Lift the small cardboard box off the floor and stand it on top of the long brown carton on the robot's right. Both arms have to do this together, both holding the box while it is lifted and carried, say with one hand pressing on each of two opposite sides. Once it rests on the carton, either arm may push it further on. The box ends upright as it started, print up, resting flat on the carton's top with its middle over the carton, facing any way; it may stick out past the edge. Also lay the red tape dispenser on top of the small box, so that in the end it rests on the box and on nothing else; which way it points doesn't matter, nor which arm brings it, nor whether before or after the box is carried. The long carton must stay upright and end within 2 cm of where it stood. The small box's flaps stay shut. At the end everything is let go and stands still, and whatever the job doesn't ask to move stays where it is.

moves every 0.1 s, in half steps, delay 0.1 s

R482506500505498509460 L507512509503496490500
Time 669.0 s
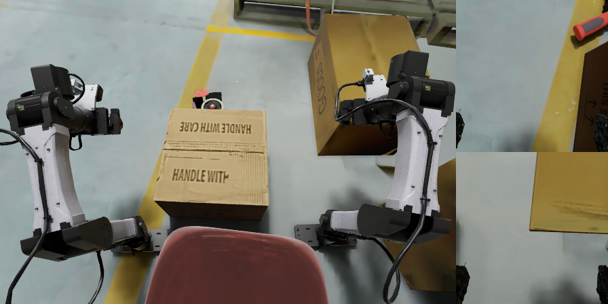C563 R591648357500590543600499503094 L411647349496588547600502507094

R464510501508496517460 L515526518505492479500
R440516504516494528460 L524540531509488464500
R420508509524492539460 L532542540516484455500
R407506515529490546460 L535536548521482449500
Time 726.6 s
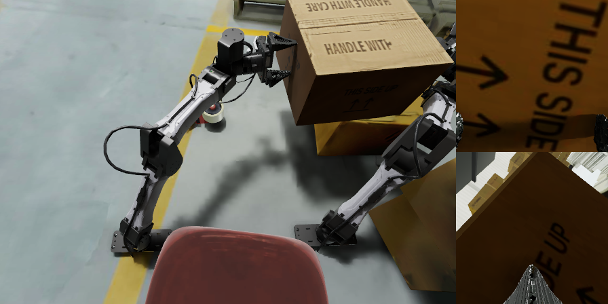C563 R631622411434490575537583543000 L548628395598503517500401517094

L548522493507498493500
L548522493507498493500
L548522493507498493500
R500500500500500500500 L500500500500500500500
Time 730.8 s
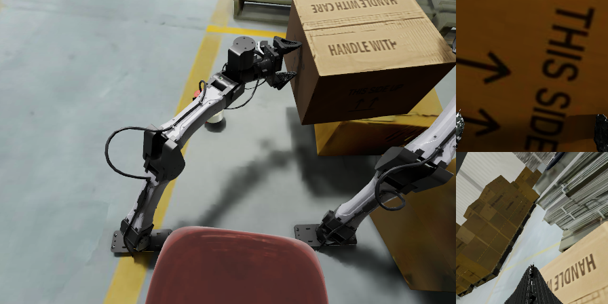C563 R622575398474496597565573520000 L553631397593505536498402518094

R418476447502506467500 L578504437502498502500
R418482451503504465500 L584512434503498504500
R420488459505504463500 L588520435503498504500
R435488465506504469500 L582520438
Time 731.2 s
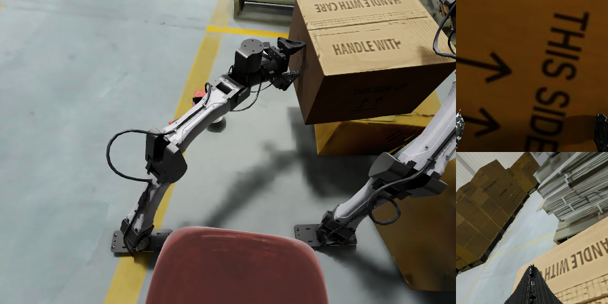C563 R608575394472503596574564520000 L556631397589508546499402519094

R429490467507502467500 L588528437503502506500
R429490467509500462500 L592534439503502506500
R444488471510500468500 L589536443503506504500
R441488470510500468500 L593542441503508504500
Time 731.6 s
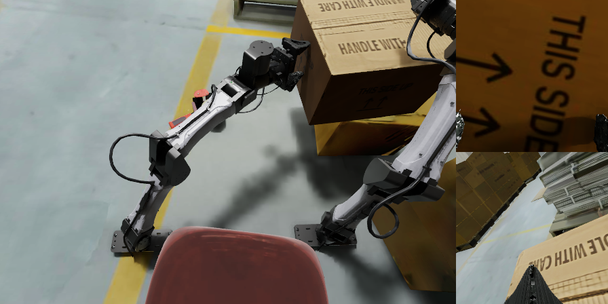C563 R596577393469508595582553522000 L558629395584510553500402519094

R439488468511500466500 L594546438503510504500
R427490468511498464500 L594544438503512504500
R424488464513498462500 L596542434503516504500
R436488464513500464500 L592538433504520501500
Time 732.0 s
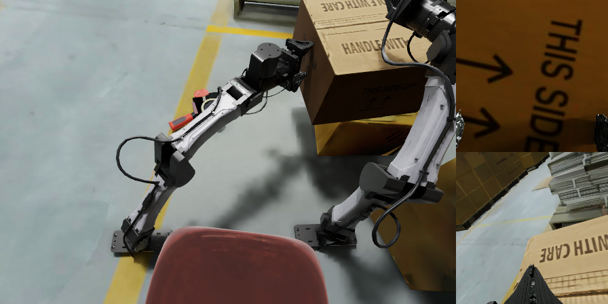C563 R584580392465513593587541527000 L560629396580511560500402519094

R443488466513500466500 L585532432504524499500
R451488468514500468500 L581532432504528499500
R458488472514502472500 L581532432504530499500
R468486474513502476500 L569524446506524497500
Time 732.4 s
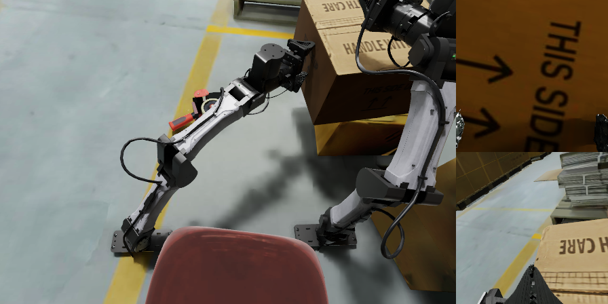C563 R572582391463517591591527532000 L561630396578512561500402519094

R478482473513504480500 L559516460506518497500
R488474473514504484500 L552512467507514495500
R496470472515504490500 L552512467507514495500
R498468472515504494500 L547508473507512495500
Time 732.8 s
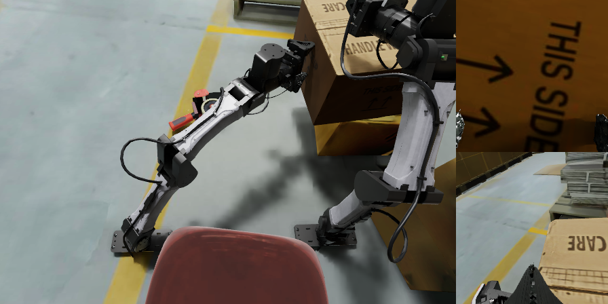C563 R567585391463521591592518533000 L561630396578513561501402520094

R498466472516504496500 L541504478509510495500
R496464472516502496500 L538502483509508493500
R498460472518502498500 L536498485509508493500
R500460474518502498500 L533496489511506492500
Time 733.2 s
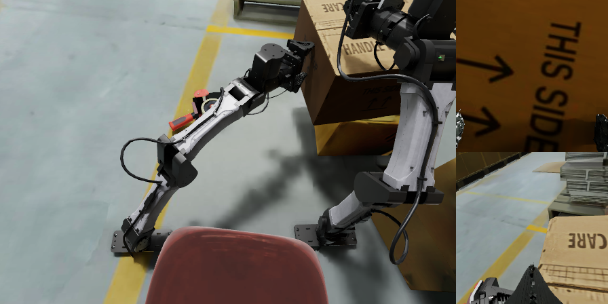C563 R567586391464523590593516533000 L560630396578513562501402520094

R498458472516502498500 L529494492511504492500
R498454472518502498500 L526490496511502490500
R498454472518502498500 L524490497511502490500
R500454474518502500500 L526490496511502490500
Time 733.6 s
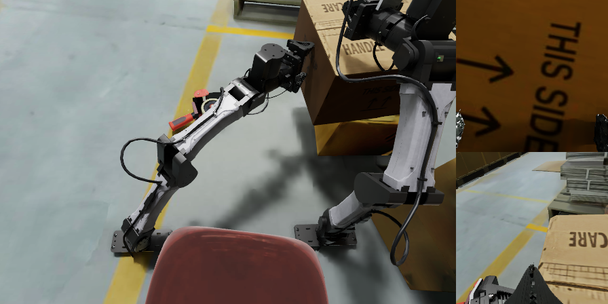C563 R566587390464523590593515533000 L560630396578513562501402520094

R500456474518502500500 L526490496511502490500
R500454474518502500500 L526490496511502490500
R500454474518502500500 L526490496511502490500
R501458478516502500500 L526490496511502490500
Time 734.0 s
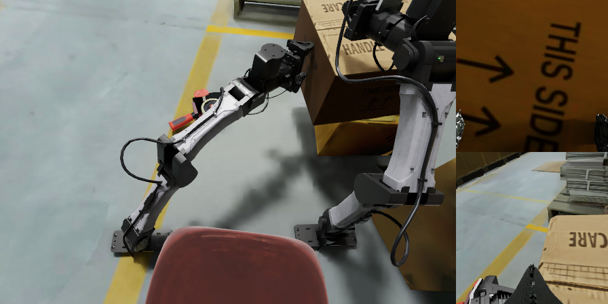C563 R566586390464523591593515533000 L560630396577513562501402520094

R502464486514502500500 L526490496511502490500
R501478496510500501500 L526490496511502490500
R501492506 L526490496511502490500
R501502508 L526490496511504490500
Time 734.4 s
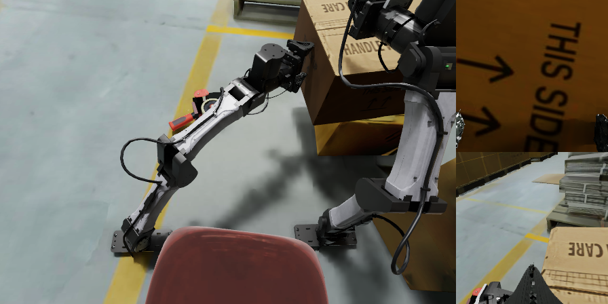C563 R566581386465516592593512534000 L560630396577514562501402520094

R501504506 L526490496511502490500
R501504504 L525490494511504490500
R501506504 L526488496511504490500
R503506504 L526490496511504490500
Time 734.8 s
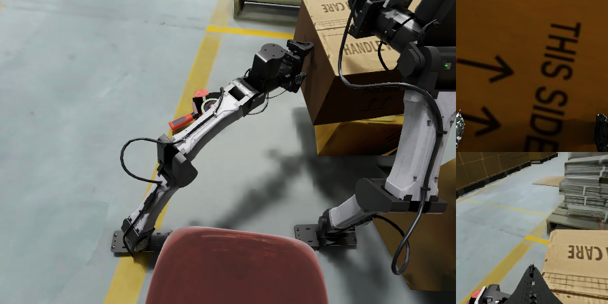C563 R566580387465515592593512534000 L560630396577514562501402520094

R503504504 L525488494511504490500
R501504504 L528488496511504490500
R503504504 L526488496511504490500
R503504504 L528488496513504490500
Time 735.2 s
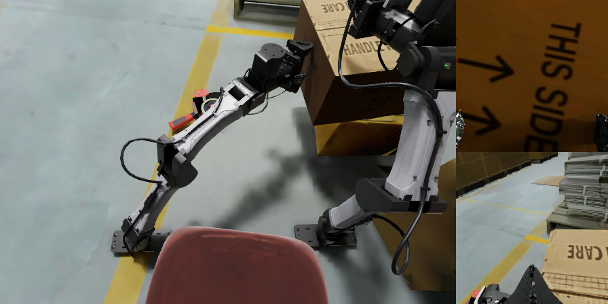C563 R566580387465516592593512534000 L560631396577514562502402520094

R501504504 L528488496512504488500
R498504502 L528488496512504488500
R498504502 L528488496512504488500
R500504502 L528488496512504488500
R500504502 L528488496512504488500
R500504502 L528488496512504488500
L528488496512504488500
R500502502498500500540 L506488499507498495500
R500502502498500500540 L486490500502492502500
R500502502498500500537 L460494500499490506500
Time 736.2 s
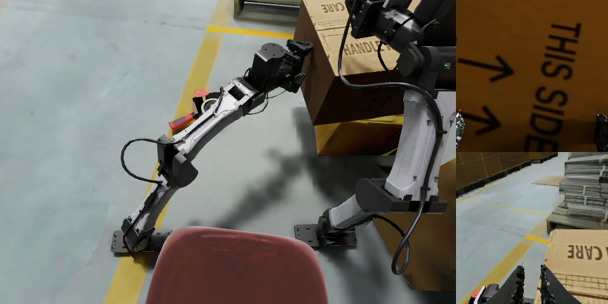C563 R566581387465516592593512534027 L560631396577515562502402521094

R500500500500500500513 L435494499495488507500
R487502496501498496507 L415494498493488507500
R477506495501496492500 L405486497495486505500
R473508498503496490500 L406482507498486500500
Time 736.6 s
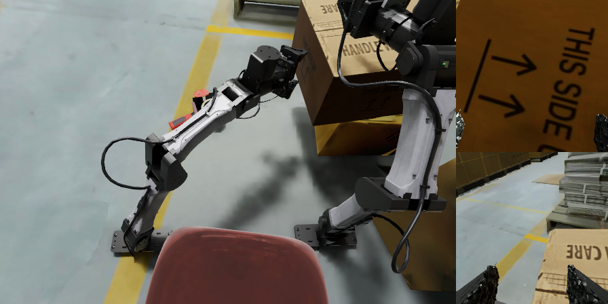C563 R566581388464516592593512534052 L553634392575525562510404527094

R463516497504496483500 L404486507500486500500
R462520499503496481500 L407492501498486500500
R457514496509496479500 L407498497498486500500
R472494488514498482500 L432486501503490495500
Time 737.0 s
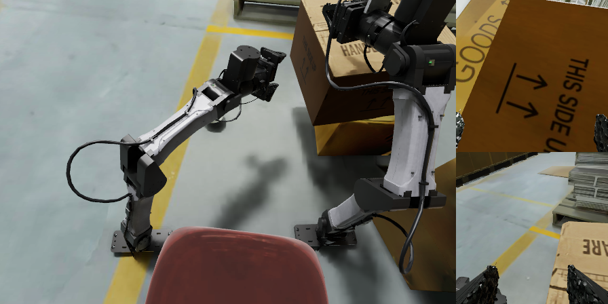C563 R559587389461522589592508538052 L538636391570532564513406532094

R468494486515498480500 L432486501503490495500
R461490483519496475500 L425492500502488498500
R447496481520494471500 L413502496500488500500
R463490483519496477500 L429492500504488497500
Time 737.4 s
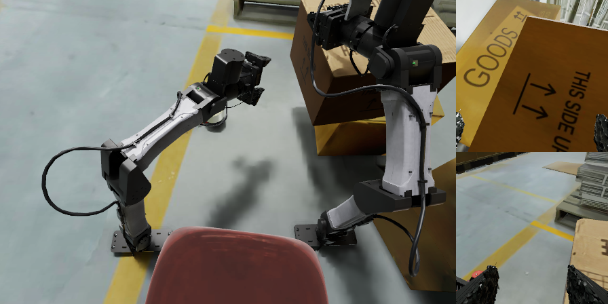C563 R551591389459525588590499543052 L527638388566536566514408536094

R464496487521496475500 L429492498504488497500
R458502488522496473500 L427500496500490500500
R442510486522492469500 L412512494498488502500
R460498485521496477500 L430504502500488502500
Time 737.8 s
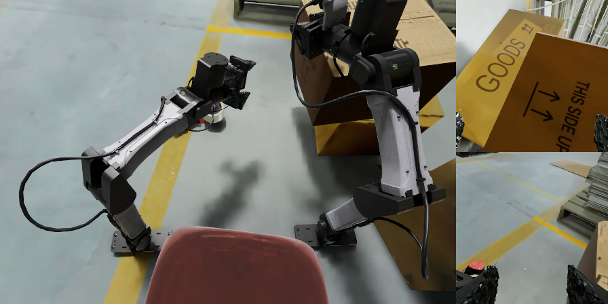C563 R542597389457528586587487548052 L516639386563539567514409539094

R466500489523496477500 L427508496499488504500
R462508491523496475500 L426516492497490505500
R448516489524492470500 L410530490493488509500
R462500489523494477500 L427524496495488507500
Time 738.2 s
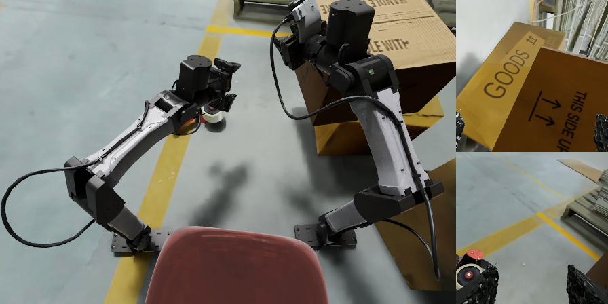C563 R533604389456531584581474552052 L505640384560541569514410541094

R469504492523496477500 L428520494495490507500
R467510494523496477500 L426526490493490507500
R453528492522492473500 L412534488489488510500
R462516491519494479500 L426526492493490509500
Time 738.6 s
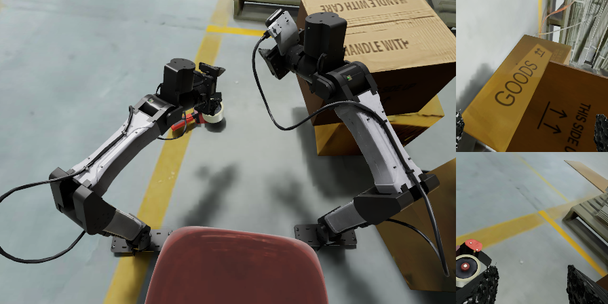C563 R524611389455534583574462556052 L494642383555545570516412545094

R467514494522494481500 L430526490493490509500
R465516499524494481500 L426532488491490509500
R456534500523490475500 L411538486489488512500
R465520497520492481500 L428530490491490509500
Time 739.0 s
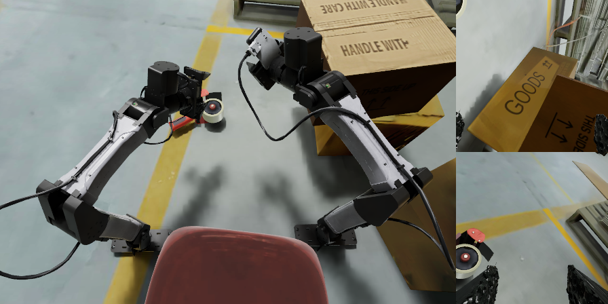C563 R517620388455537581565451558052 L483645381550550571517414549094

R464520501520492481500 L430530488491490509500
R460532506519492479500 L427534486489492510500
R450552505519490475500 L413542484488488512500
R459548508515492478500 L428534488489490510500
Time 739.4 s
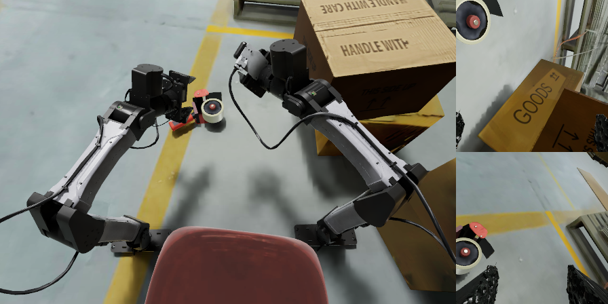C563 R511626387454537581556442559052 L471647379545555571518417553094

R457552510515492478500 L431534485489492510500
R455552510517492477500 L427536484489492510500
R448562507517490475500 L412540480488490512500
R457550508515492480500 L431534483489492510500
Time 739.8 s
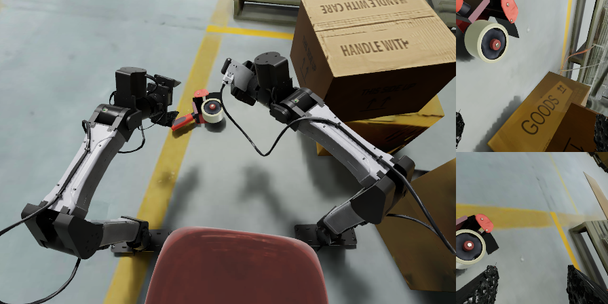C563 R504636387453539579545434560052 L460650377539560570518420558094

R459552510515492480500 L435534481489492510500
R459552508517492477500 L431538479487492510500
R450562507517490475500 L416542477486490512500
R458554504513492480500 L431536481487492510500
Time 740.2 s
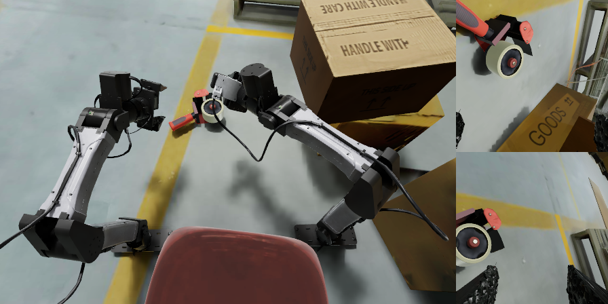C563 R498646388453541578534427559052 L449652374533564569518424562094

R458558506513492480500 L441534480489494510500
R458558506515490480500 L443536480489494508500
R450566505517488475500 L432536479487492510500
R460558504513490480500 L447532483489492508500
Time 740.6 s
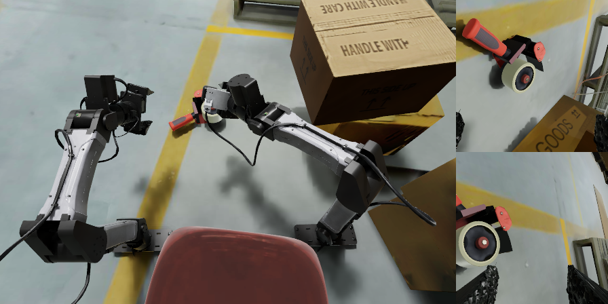C563 R491656388453544577522422558052 L438655372527568568519427566094

R460560502515492480500 L457528484491494507500
R460560504517490479500 L462526485493496505500
R452568503517490475500 L453526484491494505500
R462560501513490480500 L462524485492494503500
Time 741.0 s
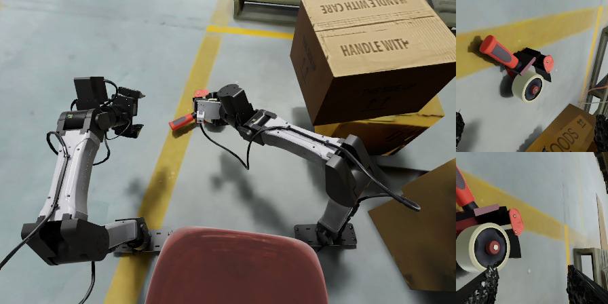C563 R485666388453545576510417555052 L432657370523571566519430569094

R464562501513490480500 L478522489492498503500
R462560501517490479500 L491518493
R454572500517488477500 L493516495
R461564497513490480500 L492516497
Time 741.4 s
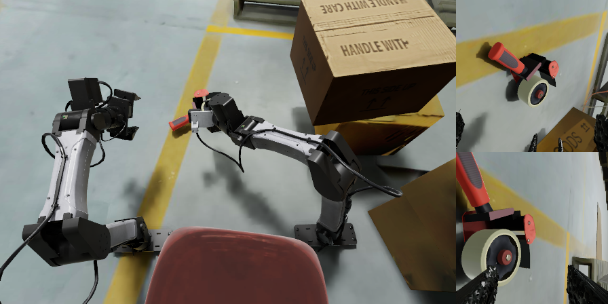C563 R479676388453547575498415552052 L429658369522573565520431570094

R463564497513490480500 L492514497
R468552500516492482500 L492514499
R466550501516492484500 L494512499
R467548498514492484500 L496508501
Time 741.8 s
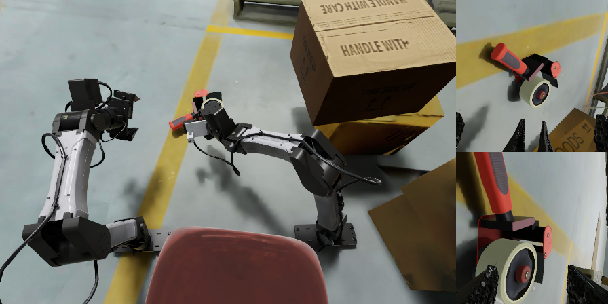C563 R474688388454549574486414549052 L428659369522573564520432571094

R474526500513494490500 L496504501
R478514503513496492500 L498502502
R478506505514496496500 L498502502
R478510503512496496500
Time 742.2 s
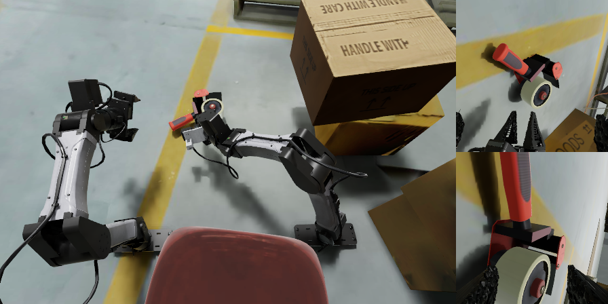C563 R472694387454550573479414546052 L428660369522574564519432571094

R476512501511496494500
R478510501509498495500
R478506501510498497500
R478502503510498497500
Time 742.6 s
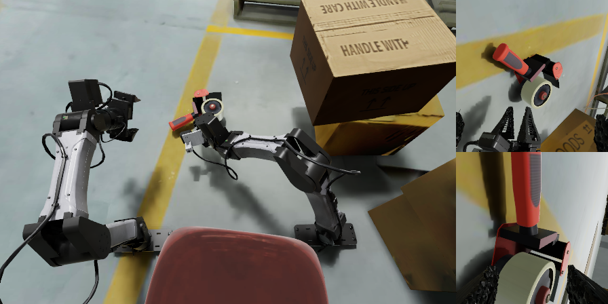C563 R470698387455551573475414544052 L428660369522574564519432571094

R480500503510498499500
R482498502510498499500
R484494502508498501500
R486494502508500501500
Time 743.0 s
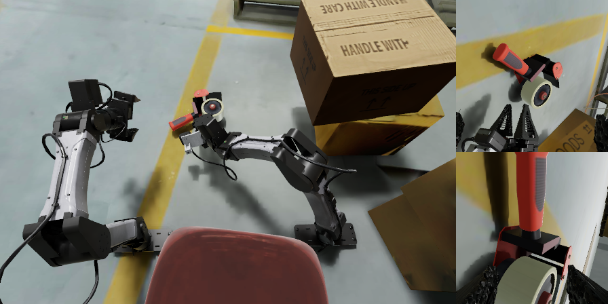C563 R469699387454550573473414542052 L428660369522574564519432571094

R486494502506500501500
R488496502506500501500
R488496500
R490496499
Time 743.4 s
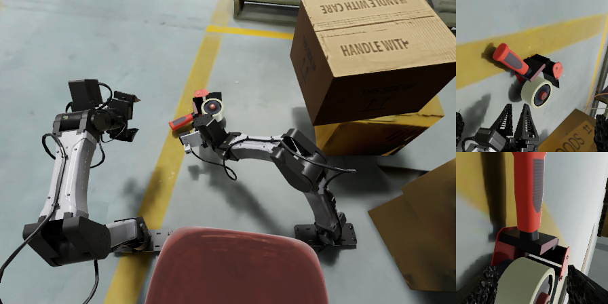C563 R469699387454549574473413541052 L428660369522574564519432571094

R492494501
R496492503
R499494504
hold
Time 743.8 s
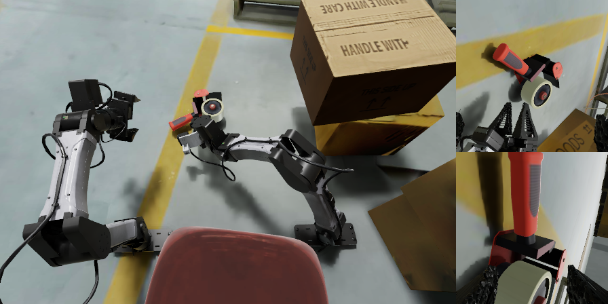C563 R467698387454548575473412539052 L428660369522574564519432571094

hold
hold
hold
R502504500
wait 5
R491516511
R483528525
R471540540500498500500
